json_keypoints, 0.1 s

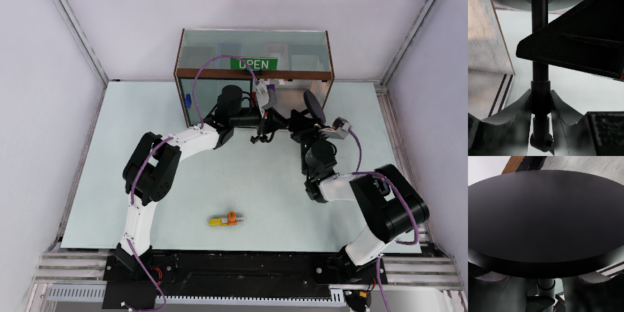R 418 -164 212, 99 -2 15, 10 -61 -78, 28. L 407 -123 187, 14 -98 -10, -99 -14 0, 18. Camera -169 6 955, 51 2 -86, 2 -100 -2
{"right": {"points": [299.4, -161.1, 194.0, 415.4, -149.5, 231.0, 420.5, -178.8, 193.4]}, "left": {"points": [390.2, -5.2, 199.2, 388.0, -126.1, 186.5, 426.0, -120.7, 186.6]}}

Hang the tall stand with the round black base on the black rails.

{"right": {"points": [299.4, -161.1, 194.1, 415.6, -150.7, 229.6, 420.3, -177.6, 195.0]}, "left": {"points": [390.2, -5.2, 199.2, 397.2, -124.8, 186.5, 417.0, -122.0, 186.6]}}
